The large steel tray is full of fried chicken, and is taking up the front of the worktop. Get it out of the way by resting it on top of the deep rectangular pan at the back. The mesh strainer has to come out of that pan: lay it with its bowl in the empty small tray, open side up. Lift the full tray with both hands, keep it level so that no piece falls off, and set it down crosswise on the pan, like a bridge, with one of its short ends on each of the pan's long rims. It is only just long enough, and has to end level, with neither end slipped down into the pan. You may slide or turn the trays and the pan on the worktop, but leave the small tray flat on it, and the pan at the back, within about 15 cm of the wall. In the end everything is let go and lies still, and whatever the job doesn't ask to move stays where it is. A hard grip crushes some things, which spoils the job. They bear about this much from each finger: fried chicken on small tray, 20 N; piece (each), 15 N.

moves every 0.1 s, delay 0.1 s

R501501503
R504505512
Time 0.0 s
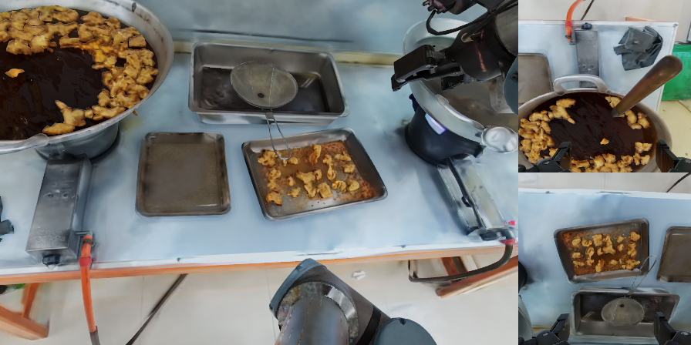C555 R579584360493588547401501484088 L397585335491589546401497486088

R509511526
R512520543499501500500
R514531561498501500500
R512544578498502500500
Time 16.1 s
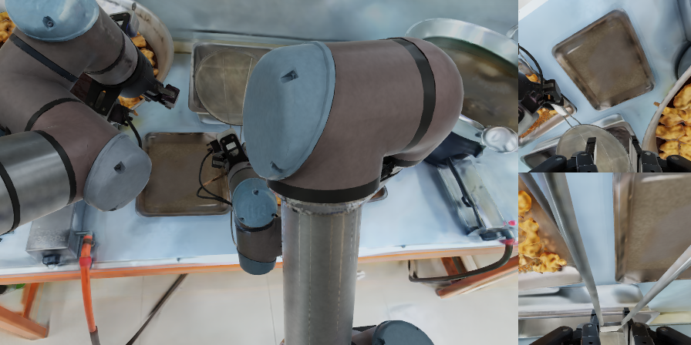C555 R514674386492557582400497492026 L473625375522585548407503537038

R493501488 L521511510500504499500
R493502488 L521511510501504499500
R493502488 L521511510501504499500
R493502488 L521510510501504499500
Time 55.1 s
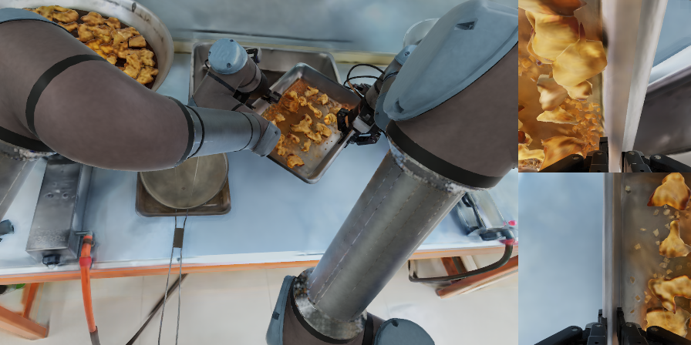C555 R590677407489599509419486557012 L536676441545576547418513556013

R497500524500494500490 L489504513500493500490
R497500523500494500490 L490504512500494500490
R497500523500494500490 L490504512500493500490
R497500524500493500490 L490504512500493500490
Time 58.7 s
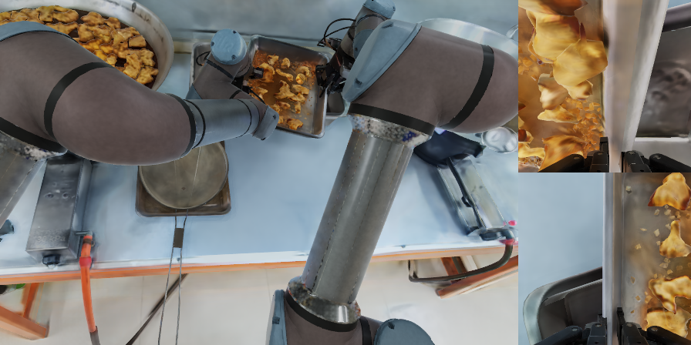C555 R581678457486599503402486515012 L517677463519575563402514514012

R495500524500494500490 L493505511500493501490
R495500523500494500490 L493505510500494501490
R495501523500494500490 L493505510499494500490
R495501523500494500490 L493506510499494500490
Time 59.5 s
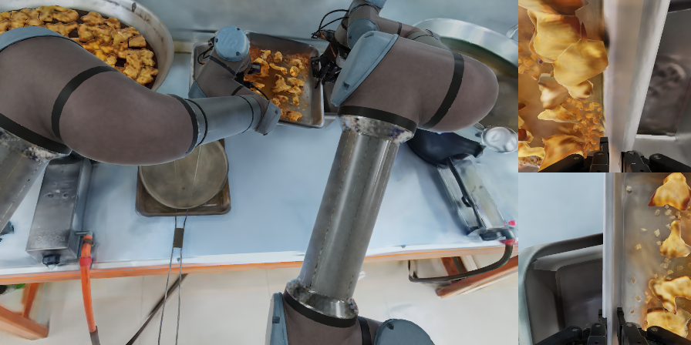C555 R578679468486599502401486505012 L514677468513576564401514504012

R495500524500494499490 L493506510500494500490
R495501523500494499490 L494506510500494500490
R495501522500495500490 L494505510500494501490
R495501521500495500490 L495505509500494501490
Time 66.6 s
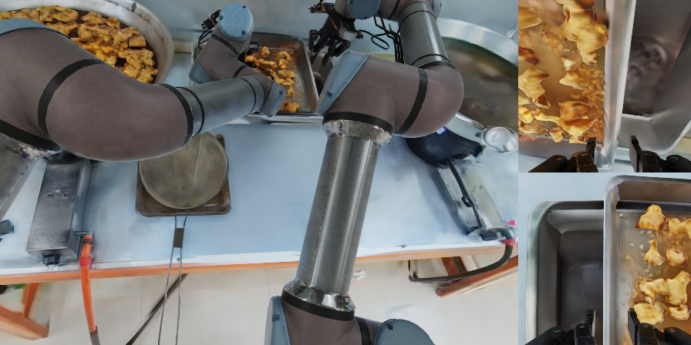C555 R575667482486599500402486490038 L507665472503575566402515488038

hold
hold
hold
hold
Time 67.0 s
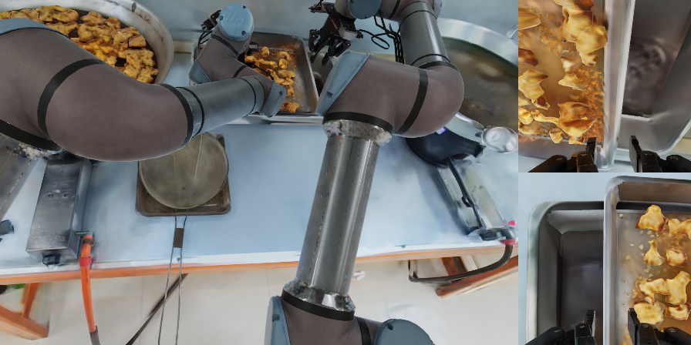C555 R575666482486599500402486490038 L507666472503575566402514488038

hold
hold
hold
hold
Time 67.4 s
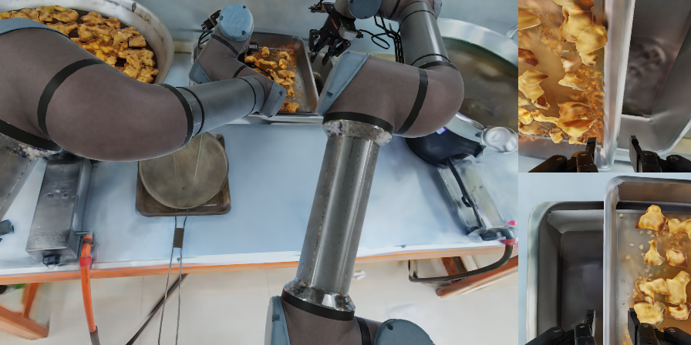C555 R575666482486599501402486490038 L507666472503575566402514488038

hold
hold
hold
hold
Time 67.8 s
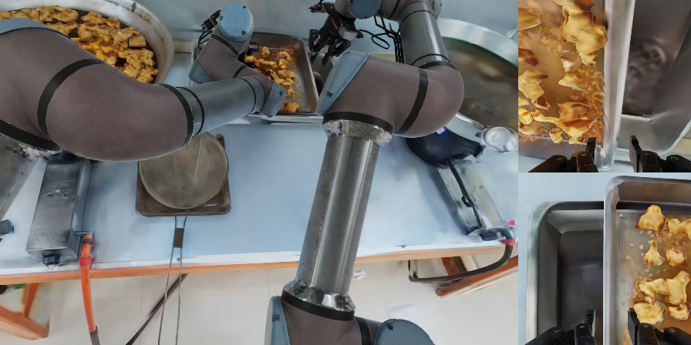C555 R575666482486599501402486490038 L507666472503575566402514488038

done
